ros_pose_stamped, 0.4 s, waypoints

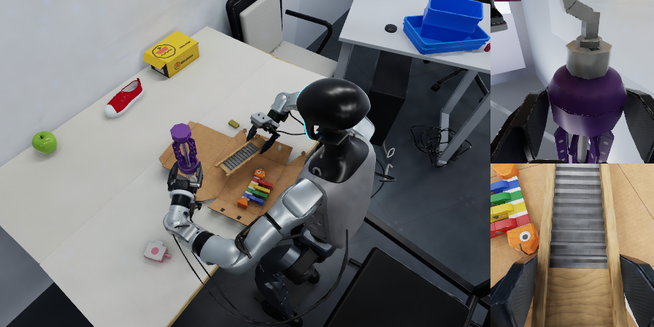R 282 -70 71, 8 75 -65, 99 -14 -4, 62. L 325 184 196, 55 -83 10, 83 55 -2, 57. Camera -145 516 958, 37 -46 -81, -78 -63 0
right_pose: {position: {x: 0.2816, y: -0.0696, z: 0.0715}, orientation: {x: -0.693, y: -0.590, z: -0.302, w: 0.285}}
right_gripper: {position: 0.0619}
left_pose: {position: {x: 0.3252, y: 0.1837, z: 0.1957}, orientation: {x: 0.309, y: 0.596, z: -0.356, w: 0.650}}
left_gripper: {position: 0.0572}

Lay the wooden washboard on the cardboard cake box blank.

right_pose: {position: {x: 0.2808, y: -0.0482, z: 0.0590}, orientation: {x: -0.621, y: -0.660, z: -0.286, w: 0.311}}
right_gripper: {position: 0.0447}
left_pose: {position: {x: 0.3250, y: 0.1835, z: 0.1956}, orientation: {x: 0.310, y: 0.596, z: -0.356, w: 0.649}}
left_gripper: {position: 0.0396}
